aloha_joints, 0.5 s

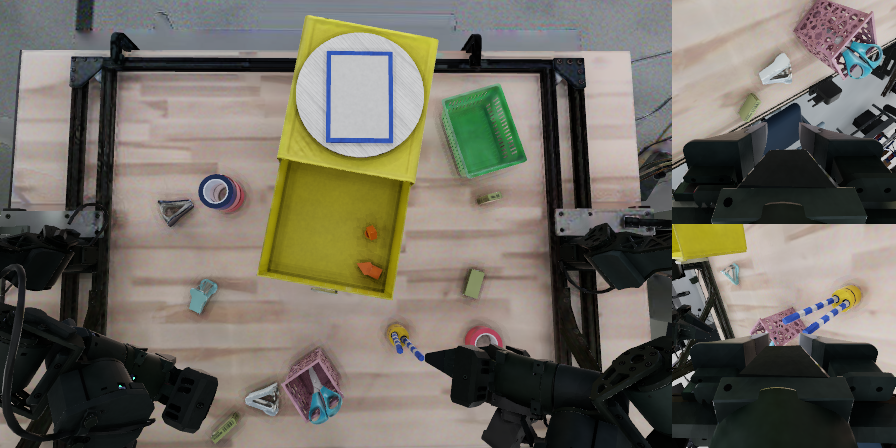R joints 39 75 54 -32 29 -49, -144 -147 182, 4 72 -69, -19 -67 -71, 27. L joints -30 71 47 -27 13 70, -198 194 156, -50 -44 -75, -9 -83 55, 30. Camera 1 3 699, 8 -2 -100, 0 -100 2
[-0.524, 1.235, 0.822, -0.474, 0.223, 1.216, 0.38, 0.680, 1.315, 0.950, -0.566, 0.500, -0.849, 0.35]

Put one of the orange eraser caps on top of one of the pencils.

[-0.524, 1.235, 0.822, -0.474, 0.223, 1.216, 0.38, 0.305, 1.529, 1.409, -1.059, 0.126, -0.351, 0.34]
